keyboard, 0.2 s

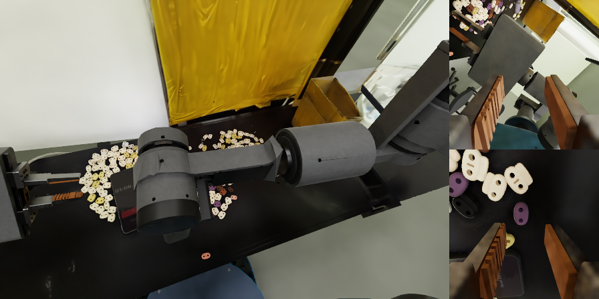R -71 509 119, -8 100 -3, 35 -1 -94, 25. L -211 353 124, 93 24 28, 1 -77 64, 27. Base. Head -16 60. Camera 548, 9 86 51, 99 -10 0

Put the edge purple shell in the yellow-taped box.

R> f2 x8
